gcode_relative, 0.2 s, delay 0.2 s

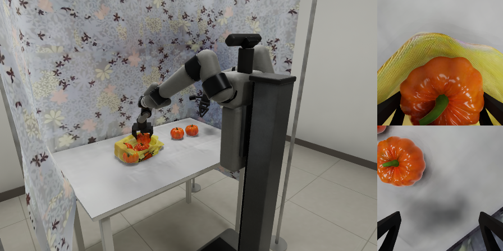R 522 -272 126, 17 17 -97, 71 -71 0, 89. L 585 143 42, 26 -16 -95, -53 -85 0, 74. Camera -634 803 616, 72 -60 -34, -64 -77 0

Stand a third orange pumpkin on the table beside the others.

T1 G91 G1 X0.0 Y0.0 Z0.0 A0.0 B0.0 C0.0 S89.6
T2 G91 G1 X-9.9 Y-14.0 Z29.3 A-0.5 B0.1 C-0.8 S49.9
